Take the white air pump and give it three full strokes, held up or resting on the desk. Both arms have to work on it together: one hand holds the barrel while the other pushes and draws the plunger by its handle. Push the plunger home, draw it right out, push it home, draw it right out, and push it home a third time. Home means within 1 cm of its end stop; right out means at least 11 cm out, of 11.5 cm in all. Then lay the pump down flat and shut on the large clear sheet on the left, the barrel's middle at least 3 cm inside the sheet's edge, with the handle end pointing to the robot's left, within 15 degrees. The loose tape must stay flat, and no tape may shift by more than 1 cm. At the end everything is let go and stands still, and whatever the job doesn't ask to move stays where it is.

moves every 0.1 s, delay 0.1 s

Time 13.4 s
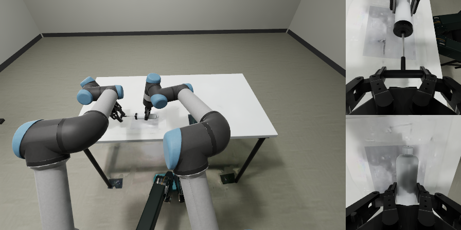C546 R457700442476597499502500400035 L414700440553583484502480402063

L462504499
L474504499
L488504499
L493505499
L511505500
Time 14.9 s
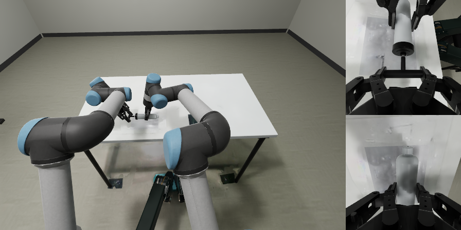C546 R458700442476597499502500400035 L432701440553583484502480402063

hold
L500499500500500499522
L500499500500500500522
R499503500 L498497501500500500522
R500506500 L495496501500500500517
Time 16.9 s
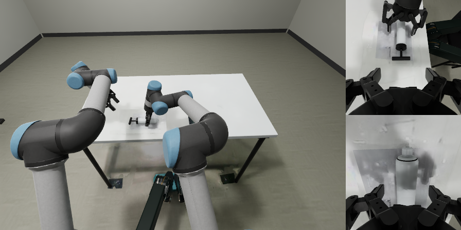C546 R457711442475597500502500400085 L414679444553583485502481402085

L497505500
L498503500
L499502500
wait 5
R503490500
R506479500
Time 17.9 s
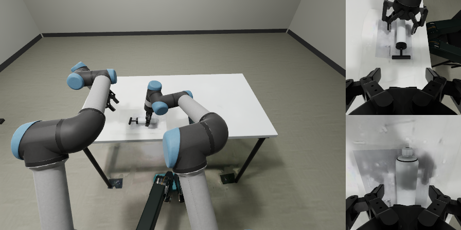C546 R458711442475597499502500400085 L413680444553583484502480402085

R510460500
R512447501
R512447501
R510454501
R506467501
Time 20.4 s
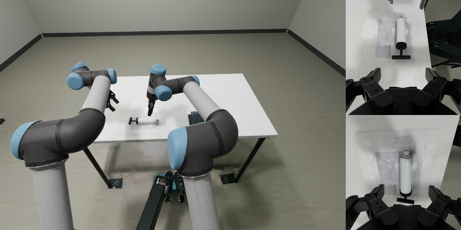C546 R464687442475597500502500400085 L413680444553583484502480402085

done
